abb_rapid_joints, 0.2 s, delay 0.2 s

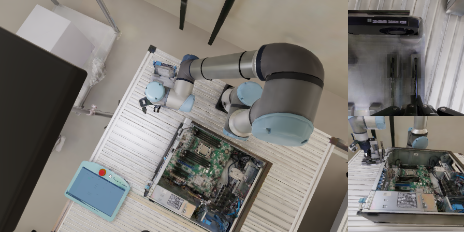R joints 9 -84 135 -141 -89 -3, 190 -371 36, 0 0 -100, 98 20 0, 3. Camera 290 -248 1028, -7 -2 -100, -42 91 1
MoveAbsJ [9.4,-83.6,135.0,-141.1,-89.3,-3.5], vmax, fine, tool0;
g_MoveTo 3.2;

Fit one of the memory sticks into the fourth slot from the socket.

MoveAbsJ [9.3,-84.9,134.5,-139.2,-89.3,-3.6], vmax, fine, tool0;
g_MoveTo 0.1;
